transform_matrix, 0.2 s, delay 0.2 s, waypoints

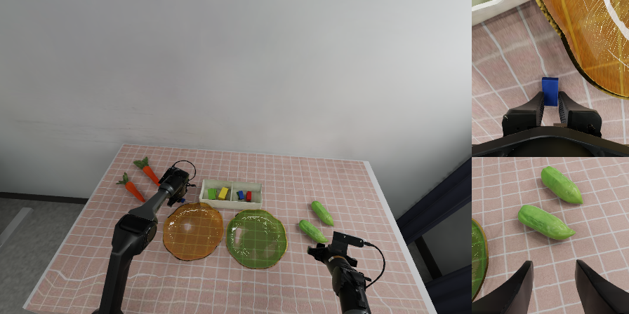R 273 -353 142, 65 -13 -75, -20 -98 0, 39. L 508 235 16, 18 19 -97, -93 34 -10, 18. Camera -41 -44 903, 68 3 -73, 7 -100 3
right matrix: 0.732 -0.198 0.652 0.273 -0.151 -0.980 -0.129 -0.353 0.665 -0.004 -0.747 0.142; gripper: 0.039
left matrix: -0.311 -0.934 0.177 0.508 -0.919 0.343 0.192 0.235 -0.240 -0.103 -0.965 0.016; gripper: 0.018

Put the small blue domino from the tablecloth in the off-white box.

right matrix: 0.735 -0.194 0.649 0.273 -0.143 -0.981 -0.131 -0.353 0.662 0.004 -0.749 0.142; gripper: 0.040
left matrix: -0.411 -0.881 0.235 0.507 -0.881 0.450 0.145 0.233 -0.234 -0.148 -0.961 0.069; gripper: 0.007
